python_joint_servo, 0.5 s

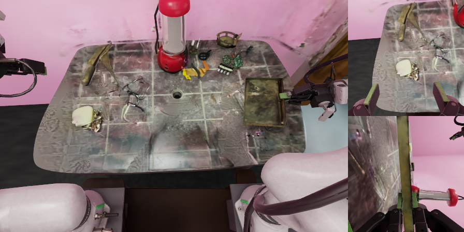R joints -51 39 6 -110 42 80 118, 402 -465 116, -1 98 -19, 4 19 98, 18. L joints 4 -64 6 -160 2 127 10, 349 383 397, 50 1 -87, -1 -100 -1, 91. Camera -4 -10 849, 42 -1 -91, -3 -100 -1
right.servo_j([-0.892, 0.686, 0.096, -1.919, 0.724, 1.398, 2.057])
right.gripper.move(0.018)
left.servo_j([0.073, -1.108, 0.110, -2.801, 0.039, 2.210, 0.181])
left.gripper.move(0.091)

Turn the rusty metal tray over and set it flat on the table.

right.servo_j([-0.754, 0.541, 0.133, -2.117, 0.655, 1.590, 2.055])
right.gripper.move(0.000)
